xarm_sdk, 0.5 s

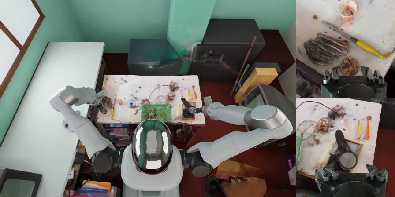R 435 -341 139, 45 12 -88, 27 -96 0, 91. L 466 409 20, 7 -13 -99, -86 -51 1, 60. Camera -138 6 1298, 50 2 -87, 3 -100 -1
right.set_servo_cartesian([435.5, -341.0, 138.6, 179.9, -28.0, 15.5])
right.set_gripper_position(758)
left.set_servo_cartesian([466.2, 408.9, 19.5, 179.6, -8.2, -59.1])
left.set_gripper_position(497)

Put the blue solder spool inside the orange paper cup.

right.set_servo_cartesian([435.5, -341.0, 138.4, 179.9, -27.9, 15.5])
right.set_gripper_position(759)
left.set_servo_cartesian([475.1, 378.9, 68.4, 179.9, -8.3, -54.9])
left.set_gripper_position(337)
